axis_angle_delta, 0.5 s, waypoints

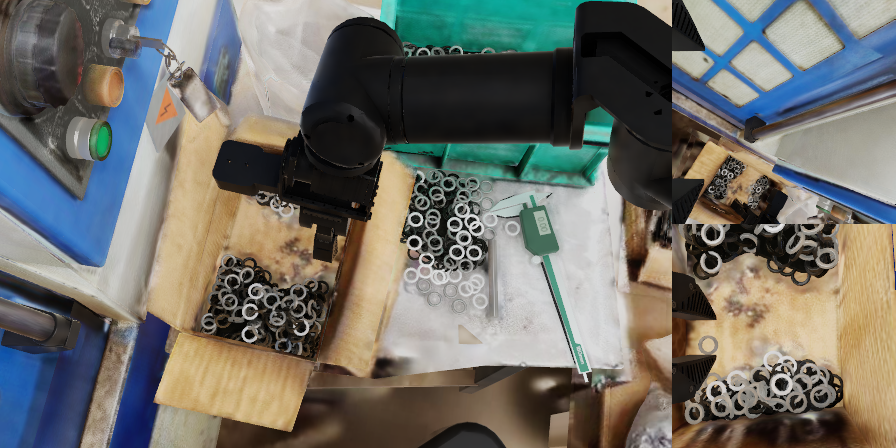R 457 -147 26, 0 0 -100, 72 -70 0, 34. L 271 234 549, 59 -10 -80, -14 -99 2, 108. Camera 210 -10 930, 27 -16 -95, -51 -86 0

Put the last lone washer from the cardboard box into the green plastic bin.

right position: 0.2 -0.8 -0.5; rotation: 0.15 -0.87 -0.48 0.6; gripper: 3.4
